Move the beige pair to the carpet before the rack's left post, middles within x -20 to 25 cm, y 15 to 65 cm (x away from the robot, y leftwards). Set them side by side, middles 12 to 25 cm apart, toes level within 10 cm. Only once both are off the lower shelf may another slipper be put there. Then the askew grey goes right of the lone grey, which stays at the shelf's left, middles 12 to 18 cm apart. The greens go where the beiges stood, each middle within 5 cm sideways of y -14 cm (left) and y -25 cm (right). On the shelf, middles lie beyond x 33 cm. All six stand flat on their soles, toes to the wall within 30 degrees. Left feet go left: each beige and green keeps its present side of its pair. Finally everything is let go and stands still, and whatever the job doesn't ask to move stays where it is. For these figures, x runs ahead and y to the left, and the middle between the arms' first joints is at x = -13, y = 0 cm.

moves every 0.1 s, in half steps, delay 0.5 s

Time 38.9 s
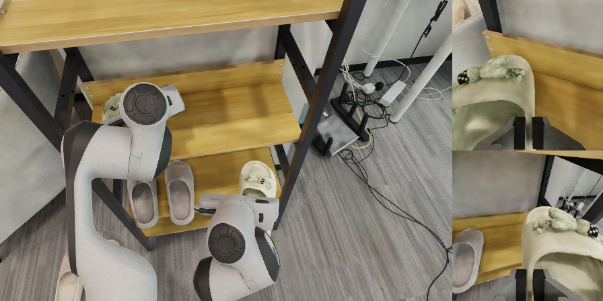C555 R510683338515574566599490489006e556684204 L446641375471577557587496549006e453661242

R530590596502492505494
R537586592502492505494
R537582588502492505494
R532572574500492504494
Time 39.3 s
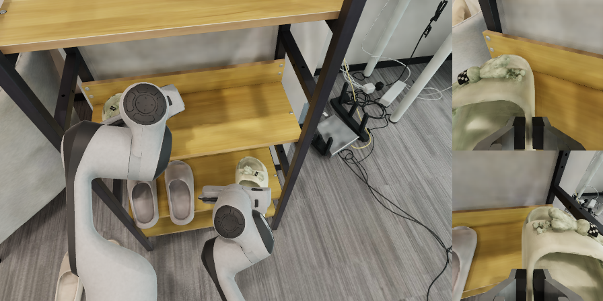C555 R510707358510575565600492494006e552675216 L446641375471577557587496549006e453661242

R530566564501494503494
R521554547
R516546539502498501494
R509532527
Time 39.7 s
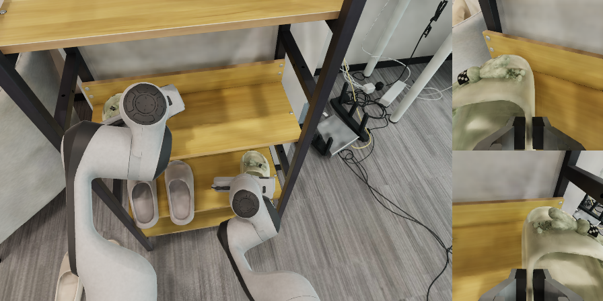C555 R517726376503575566600496499006e549667234 L446641375471577557587496549006e453661242

R505524521
R500510509
R498502504
R497498501502500501520
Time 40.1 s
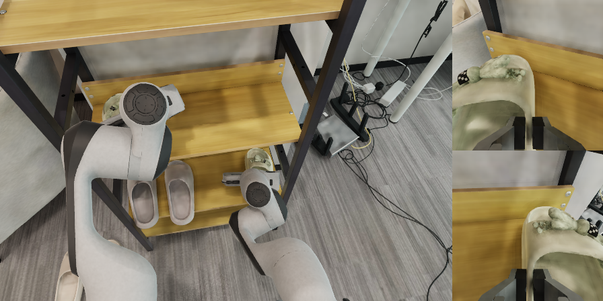C555 R523738386500576566600498502006e549662250 L446641375471577557587496549006e453661242

R500498500499500502520
R500500500500500500519
hold
hold
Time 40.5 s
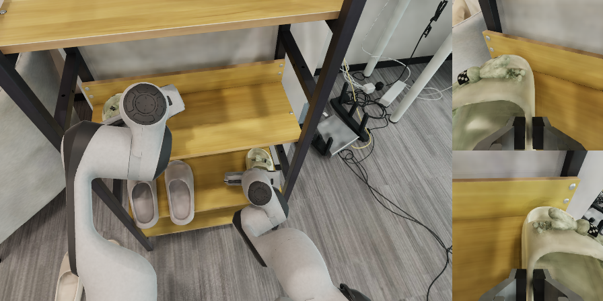C555 R524741389500575566600498503006e548662255 L446641375471577557587496549006e453661242

hold
hold
hold
hold
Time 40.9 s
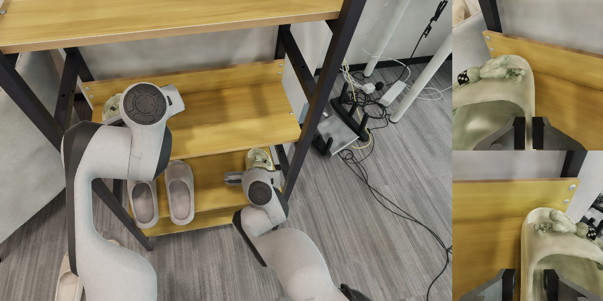C555 R524741389500575566600498503027e548662255 L446641375471577557587496549006e453661242

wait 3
R496480482 L518496473
R491460464 L538492447
R476438428493504496500 L557486408501500503494
R463434405486508493500 L564484391
R474440386478512491500 L564490386501500503494
R495448381470514492500 L565492387498502504494
R550456395470510496540 L569504389500502504494
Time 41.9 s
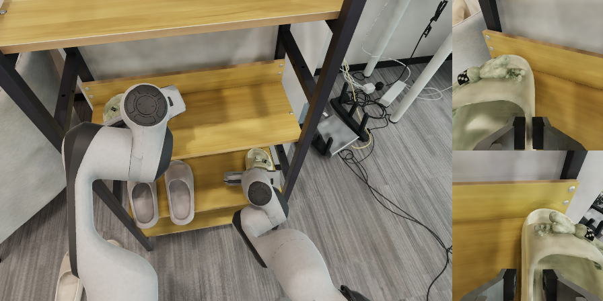C555 R523737386500575566600498503025e549663249 L450640371471577557587496549006e455662237

R584454412477504502540 L569510389
R615462430481500506539 L573534398502502501494
R614468434483496507518 L578548407501504503494
R613468440483496507506 L580576439501508503494
